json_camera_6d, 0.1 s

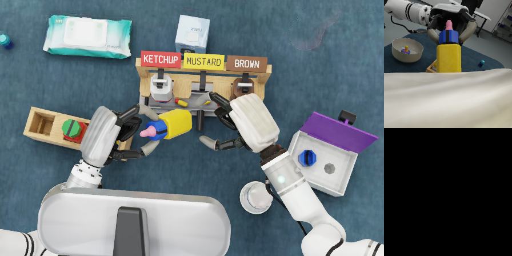R 21 -10 918, -97 9 23, -13 -97 -18, 58, tips -20 88 129, -33 141 146, -32 81 87, -42 81 67, -56 83 55. L -71 4 897, 99 -6 15, -1 -95 -32, 34, tips -3 93 122, 13 128 146, 18 80 84, 35 78 77, 50 82 63. Camera 1124, 0 -18 -98
{"right": {"position": [0.021, -0.010, 0.918], "rotation": [-0.210, 0.207, -0.956, -0.134, -0.974, -0.181], "gripper": 0.058, "thumb": [-0.020, 0.088, 0.129], "index": [-0.033, 0.141, 0.146], "middle": [-0.032, 0.081, 0.087], "ring": [-0.042, 0.081, 0.067], "little": [-0.056, 0.083, 0.055]}, "left": {"position": [-0.071, 0.004, 0.897], "rotation": [-0.160, -0.313, 0.936, -0.012, -0.948, -0.319], "gripper": 0.034, "thumb": [-0.003, 0.093, 0.122], "index": [0.013, 0.128, 0.146], "middle": [0.018, 0.080, 0.084], "ring": [0.035, 0.078, 0.077], "little": [0.050, 0.082, 0.063]}}

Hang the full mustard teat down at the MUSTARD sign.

{"right": {"position": [0.018, -0.010, 0.917], "rotation": [-0.213, 0.225, -0.951, -0.133, -0.971, -0.200], "gripper": 0.064, "thumb": [-0.020, 0.088, 0.128], "index": [-0.033, 0.141, 0.146], "middle": [-0.032, 0.081, 0.087], "ring": [-0.042, 0.081, 0.067], "little": [-0.056, 0.083, 0.055]}, "left": {"position": [-0.066, 0.004, 0.895], "rotation": [-0.155, -0.324, 0.933, -0.021, -0.943, -0.331], "gripper": 0.000, "thumb": [-0.003, 0.093, 0.122], "index": [0.013, 0.127, 0.146], "middle": [0.018, 0.080, 0.084], "ring": [0.035, 0.078, 0.077], "little": [0.050, 0.082, 0.063]}}
